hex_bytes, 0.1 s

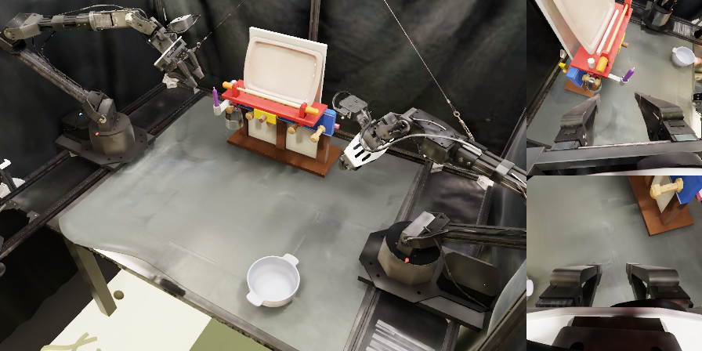R 197 641 746, -39 82 42, 71 -2 70, 29. L -183 579 1024, 71 67 -20, -15 -13 -98, 59. Camera 855, 0 68 74, 100 0 0

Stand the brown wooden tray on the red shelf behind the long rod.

8008008008008008008317178807EC7F579A87D025
